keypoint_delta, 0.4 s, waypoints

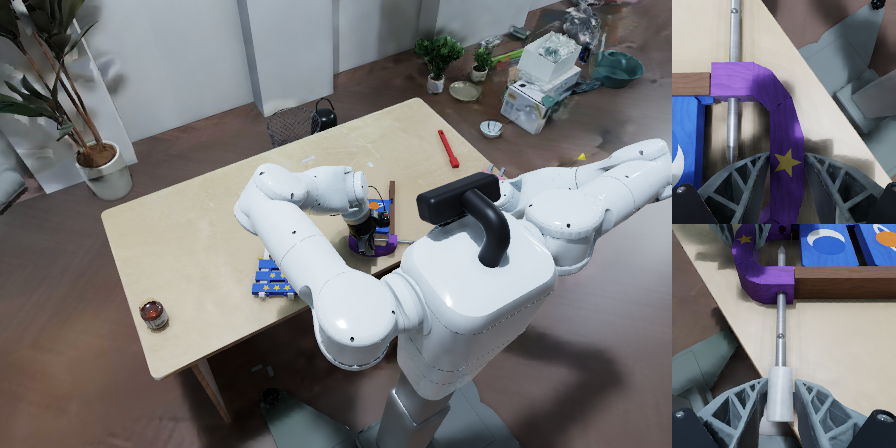R 272 1080 791, -67 74 5, 8 1 100, 17. L 102 1074 764, 31 95 -2, -8 0 -100, 23. Camera 1099, 0 78 62, 100 0 0

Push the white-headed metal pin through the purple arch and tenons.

R487498501502501518499500485 L500500500502500523498500477
